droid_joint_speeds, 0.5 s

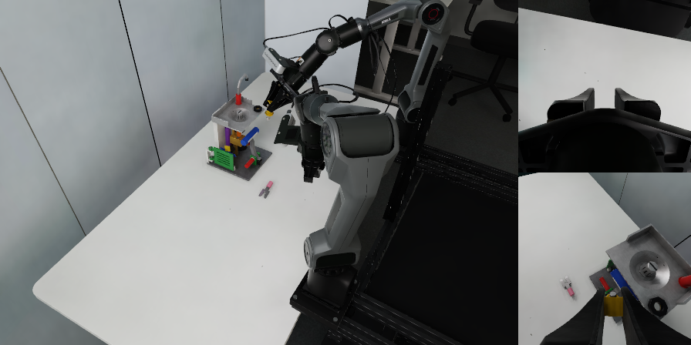R joints 31 89 -58 33 23 -58, 340 -56 237, 46 52 -72, 83 -53 15, 15. L joints -49 81 -48 -14 52 -57, 135 71 190, -3 -26 -97, -23 94 -24, 23. Camera -106 758 851, 37 -63 -69, -86 -51 0

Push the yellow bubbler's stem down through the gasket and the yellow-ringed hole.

[-0.31, 0.15, -0.39, 0.17, 0.44, -0.18, 1.00, 0.00, 0.00, 0.00, 0.00, 0.00, 0.00, 0.78]
